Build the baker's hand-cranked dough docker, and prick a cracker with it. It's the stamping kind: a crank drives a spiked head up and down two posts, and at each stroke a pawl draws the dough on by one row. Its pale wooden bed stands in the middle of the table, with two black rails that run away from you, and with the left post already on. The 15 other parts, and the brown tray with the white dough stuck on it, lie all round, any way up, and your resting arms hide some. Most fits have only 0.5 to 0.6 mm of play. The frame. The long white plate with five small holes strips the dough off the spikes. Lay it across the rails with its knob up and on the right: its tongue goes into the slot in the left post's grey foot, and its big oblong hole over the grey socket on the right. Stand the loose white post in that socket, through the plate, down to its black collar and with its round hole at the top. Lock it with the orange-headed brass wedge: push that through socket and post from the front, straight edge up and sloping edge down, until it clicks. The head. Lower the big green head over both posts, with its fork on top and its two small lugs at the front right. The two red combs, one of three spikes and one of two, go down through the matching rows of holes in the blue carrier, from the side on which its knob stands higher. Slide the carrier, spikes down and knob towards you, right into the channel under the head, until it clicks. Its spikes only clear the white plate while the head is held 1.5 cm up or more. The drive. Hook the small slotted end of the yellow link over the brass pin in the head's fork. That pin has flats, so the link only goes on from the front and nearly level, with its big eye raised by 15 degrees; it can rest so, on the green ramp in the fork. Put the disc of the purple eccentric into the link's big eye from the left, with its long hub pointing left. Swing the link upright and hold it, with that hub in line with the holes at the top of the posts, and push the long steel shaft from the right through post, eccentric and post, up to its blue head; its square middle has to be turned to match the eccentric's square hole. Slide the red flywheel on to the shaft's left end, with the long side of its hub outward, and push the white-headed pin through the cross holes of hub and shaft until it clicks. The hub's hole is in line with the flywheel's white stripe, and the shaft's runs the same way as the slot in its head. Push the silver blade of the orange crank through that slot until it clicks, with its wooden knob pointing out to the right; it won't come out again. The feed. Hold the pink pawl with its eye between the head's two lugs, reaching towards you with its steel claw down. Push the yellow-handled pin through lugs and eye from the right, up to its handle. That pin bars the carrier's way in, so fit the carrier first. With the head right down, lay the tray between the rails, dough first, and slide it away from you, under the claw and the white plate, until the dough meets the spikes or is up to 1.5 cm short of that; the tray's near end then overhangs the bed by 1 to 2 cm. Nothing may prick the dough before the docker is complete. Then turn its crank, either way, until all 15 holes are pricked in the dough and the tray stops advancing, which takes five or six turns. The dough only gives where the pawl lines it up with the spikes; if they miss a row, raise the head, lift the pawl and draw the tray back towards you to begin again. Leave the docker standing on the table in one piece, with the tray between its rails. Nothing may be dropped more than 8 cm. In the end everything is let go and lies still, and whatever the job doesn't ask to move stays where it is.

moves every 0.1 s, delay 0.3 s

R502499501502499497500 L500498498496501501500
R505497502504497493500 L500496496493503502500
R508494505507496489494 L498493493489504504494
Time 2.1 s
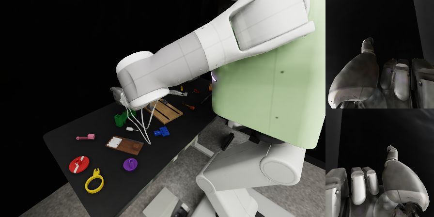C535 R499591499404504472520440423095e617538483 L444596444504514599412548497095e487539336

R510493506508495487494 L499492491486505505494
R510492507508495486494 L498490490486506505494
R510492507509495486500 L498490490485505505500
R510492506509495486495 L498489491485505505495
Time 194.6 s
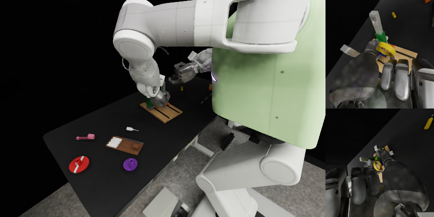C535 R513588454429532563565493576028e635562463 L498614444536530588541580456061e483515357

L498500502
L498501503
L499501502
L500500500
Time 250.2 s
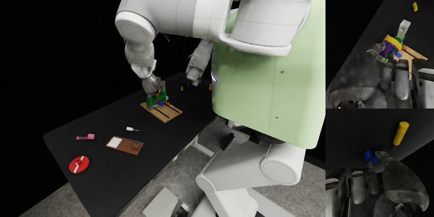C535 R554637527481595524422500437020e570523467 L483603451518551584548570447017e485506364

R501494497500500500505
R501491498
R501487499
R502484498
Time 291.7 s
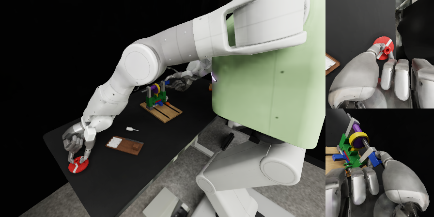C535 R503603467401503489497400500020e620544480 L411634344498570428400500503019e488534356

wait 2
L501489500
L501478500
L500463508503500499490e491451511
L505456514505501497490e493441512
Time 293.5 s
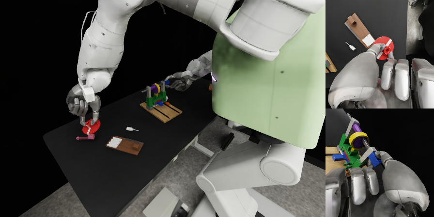C535 R503603467401503489497400500020e620544480 L424600365511586450403519512019e485488356

hold
L508508515504502496490e498505498
L524522544513505491490e495513494
L526522546515505491490e494514493
L512510520507502496490e497507496
L501502502
L499500500
hold
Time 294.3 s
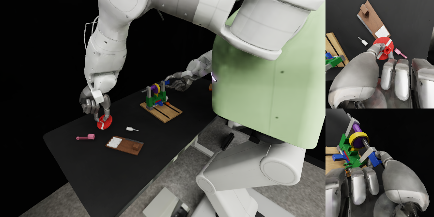C535 R503603467401503489497400500020e620544480 L431607380517591462406526521019e483492354

hold
L505503505502501498490e499502499
L515511521508504494490e497509497
L527520539515507490490e495517494
L537523552522508488490e494524491
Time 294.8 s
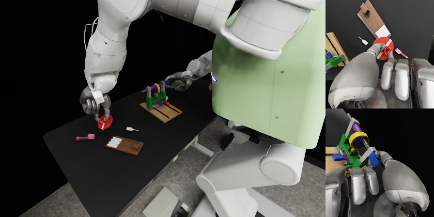C535 R503603467401503489497400500020e620544480 L432607381518591463406527522019e483493354

L542518558527509486490e494529487
L542508560530510486490e495532484
L537497555531509487490e496532482
L529487546531508489490e498532480
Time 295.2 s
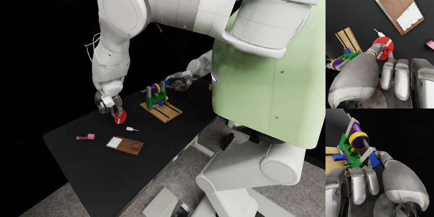C535 R503603467401503489497400500020e620544480 L445615400530595487414532540019e481501350

L519481535530506493490e500529479
L509478523527504496490e501524480
L503479513521503498490e502519482
L499483506515502499490e502514486
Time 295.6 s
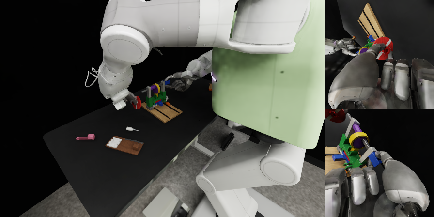C535 R503603467401503489497400500020e620544480 L460611424546585526427520565019e480514343

L498491501509501500490e501508492
L499498499503500500490e501503497
hold
hold
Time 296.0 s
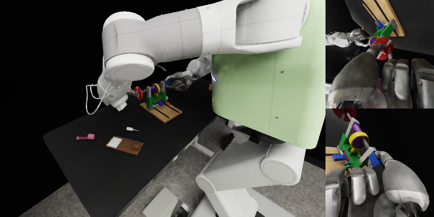C535 R503603467401503489497400500020e620544480 L461603430550573547431502572019e481521336

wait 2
L501500501
L502501502
L502501502
L501501502
L502501502
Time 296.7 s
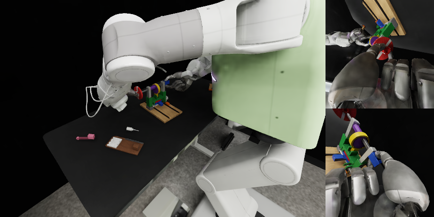C535 R503603467401503489497400500020e620544480 L461602430550572548431501572019e481522336

L502501503500500501490e501505496
L502501503e501506495
L502502500
hold
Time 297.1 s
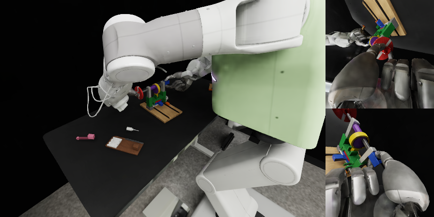C535 R503603467401503489497400500020e620544480 L462603431550572548431500572019e481522336

hold
hold
hold
L501500501
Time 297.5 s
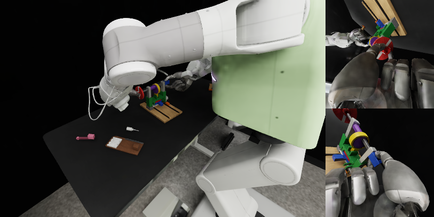C535 R503603467401503489497400500020e620544480 L463603431550572548431500572019e481524335

L502500502
L502500503
L502500503501499501490
L502500502
L502500501
L502500502
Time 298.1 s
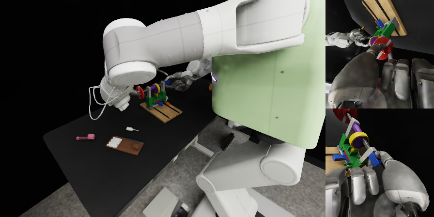C535 R503603467401503489497400500020e620544480 L463603432549572548430500572019e481524335

L502500502e501506497
L503500503e502506497
L502501501
L502500501
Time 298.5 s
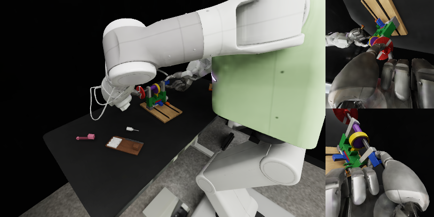C535 R503603467401503489497400500020e620544480 L464603433549573549430499571019e481524335

L502500502
L502500503
L502500502
hold
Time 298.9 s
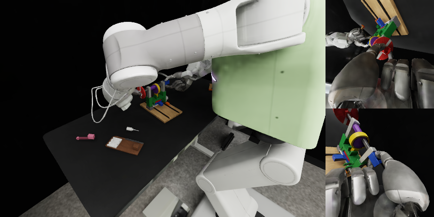C535 R503603467401503489497400500020e620544480 L465603433549572549430499571019e482525334

hold
hold
hold
L501500501
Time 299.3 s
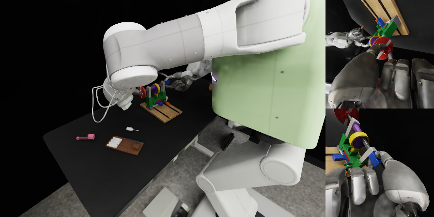C535 R503603467401503489497400500020e620544480 L466603434549572549430499571019e482525335

L502500502
L503500502500501499490
L503500502
L503500503
L503500502
L502500502
L502500502
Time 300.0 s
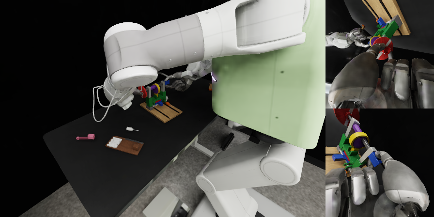C535 R503603467401503489497400500020e620544480 L466603435550572548431500572019e482526335

L503500502
L503500502
L503500503e501505498
L503500502e502506497
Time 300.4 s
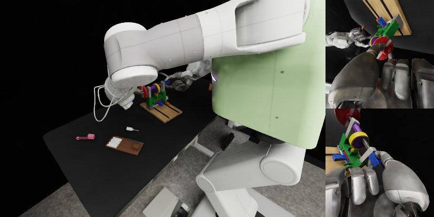C535 R503603467401503489497400500020e620544480 L467603435550572548430500572019e482526335

L502500501
L502500502
L503500502
L503500502
